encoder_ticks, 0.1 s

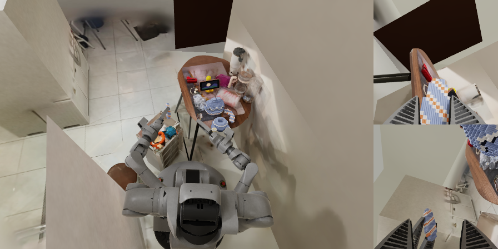R joints -81 16 23 -124 73 -75 -3, 520 -25 123, 72 69 -9, 15 -27 -95, 70. L joints 68 -25 -38 -123 -37 71 -18, 618 196 108, 92 -37 -11, -7 -44 89, 41. Camera -135 48 1194, 52 1 -86, 5 -100 2
1123,2227,2310,642,2883,1193,2014,70,2827,1761,1611,649,1626,2857,1842,41

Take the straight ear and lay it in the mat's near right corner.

1163,2253,2321,728,3006,1176,1904,70,2831,1759,1611,682,1404,2863,2033,0
